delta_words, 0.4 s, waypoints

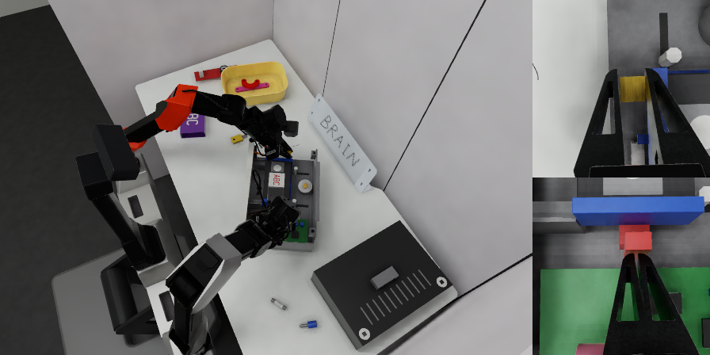R 24 1043 485, 4 71 70, 100 0 -7, 0. L 66 1040 701, 66 75 -5, -8 0 -100, 16. Camera 1157, 0 86 51, 100 0 0

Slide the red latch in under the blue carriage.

R tipaway 0 L up 7 tipright 1 close 16
